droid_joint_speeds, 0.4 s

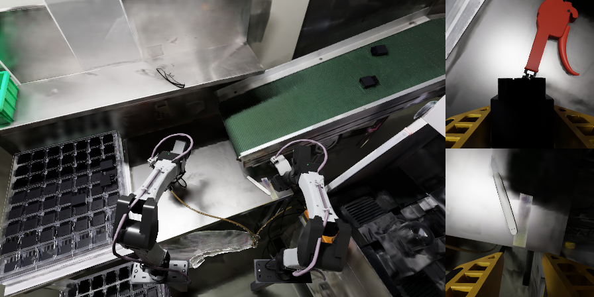R joints -8 83 63 -51 -13 -37, 316 -237 127, 34 19 -92, 52 -86 1, 37. L joints -12 94 70 -56 -23 -62, 330 229 110, 22 36 -91, 80 -60 -5, 50. Camera -117 21 983, 57 -2 -82, -1 -100 2

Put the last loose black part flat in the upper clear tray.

[0.09, 0.37, -0.14, 0.36, -0.02, -0.32, 0.62, 0.55, -0.37, -0.27, 0.17, 0.26, 0.88, 0.92]
